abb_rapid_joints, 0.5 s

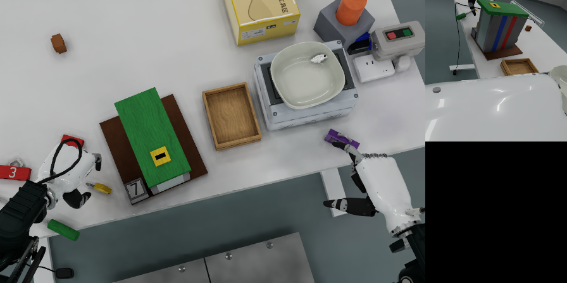R joints -24 -33 69 101 -107 -24 2, 318 -279 171, 45 78 -43, 89 -36 29, 94, tips -27 100 164, -21 208 169, -33 125 126, -53 131 115, -72 137 105. L joints -38 28 -35 -72 127 -16 -4, 444 159 66, -17 -27 -95, 85 -52 0, 46, tips 29 110 194, 30 191 204, 39 130 153, 60 135 147, 81 139 140. Camera 155 -14 1118, 28 -7 -96, -25 -97 0
T_ROB_R: MoveAbsJ [-24.1,-33.1,69.4,101.0,-106.8,-24.2,2.5], vmax, fine, tool0;
T_ROB_R: g_MoveTo 94.0;
T_ROB_R: Set_thumb [-27.4,99.5,163.6];
T_ROB_R: Set_index [-21.4,207.6,169.0];
T_ROB_R: Set_middle [-33.5,125.4,125.8];
T_ROB_R: Set_ring [-52.8,130.8,114.9];
T_ROB_R: Set_little [-72.5,136.9,105.3];
T_ROB_L: MoveAbsJ [-38.0,27.9,-34.9,-72.0,126.9,-16.5,-4.2], vmax, fine, tool0;
T_ROB_L: g_MoveTo 46.1;
T_ROB_L: Set_thumb [28.8,109.9,194.1];
T_ROB_L: Set_index [30.1,191.0,203.7];
T_ROB_L: Set_middle [38.5,130.1,152.8];
T_ROB_L: Set_ring [60.2,135.3,146.8];
T_ROB_L: Set_little [81.4,139.3,140.3];

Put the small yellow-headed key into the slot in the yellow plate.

T_ROB_L: MoveAbsJ [-36.6,24.6,-33.4,-67.4,128.7,-12.7,-3.9], vmax, fine, tool0;
T_ROB_L: g_MoveTo 43.1;
